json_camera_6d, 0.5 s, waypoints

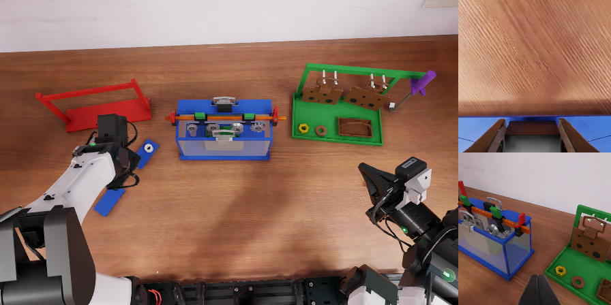R 261 32 569, -51 -70 49, 85 -50 18, 0. L -295 49 798, -29 16 94, 52 -80 30, 35. Camera 797, 0 -35 -94
{"right": {"position": [0.261, 0.032, 0.569], "rotation": [-0.117, -0.511, -0.852, 0.849, -0.496, 0.181], "gripper": 0.000}, "left": {"position": [-0.295, 0.049, 0.798], "rotation": [-0.803, -0.577, -0.148, 0.520, -0.800, 0.298], "gripper": 0.035}}

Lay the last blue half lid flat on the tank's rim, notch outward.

{"right": {"position": [0.261, 0.032, 0.569], "rotation": [-0.116, -0.512, -0.851, 0.849, -0.496, 0.182], "gripper": 0.000}, "left": {"position": [-0.296, 0.033, 0.771], "rotation": [-0.796, -0.580, -0.170, 0.529, -0.805, 0.271], "gripper": 0.000}}
